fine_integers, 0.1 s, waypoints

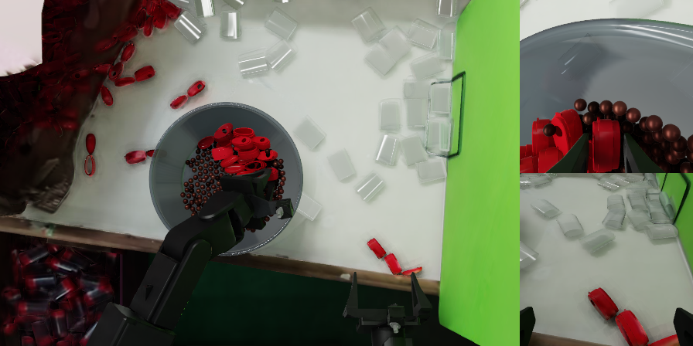R 438 -241 78, 92 -2 -38, -2 -100 2, 100. L 623 -36 51, 52 -53 -67, -84 -22 -49, 24. Camera 563 -22 1298, 6 0 -100, -2 -100 0
43808,-24108,7797,25865,-52,17342,9971,62324,-3577,5088,20742,-19425,12689,2443

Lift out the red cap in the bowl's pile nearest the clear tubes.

43890,-24054,7997,25865,-53,17343,9938,62306,-3676,4910,20720,-19445,12687,692
